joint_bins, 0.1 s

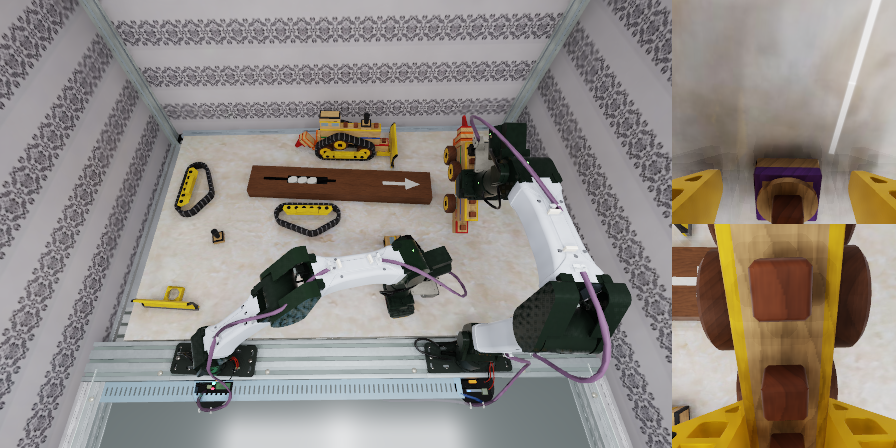R joints -4 83 77 -54 0 -1, 359 -324 202, 51 -3 -86, -3 -100 2, 31. L joints -69 137 116 -66 0 10, 146 -143 19, 0 -3 -100, -99 -14 0, 64. Camera -102 2 848, 49 1 -87, -1 -100 -1

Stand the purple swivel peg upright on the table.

128 128 128 128 128 128 0 128 128 129 128 128 128 175
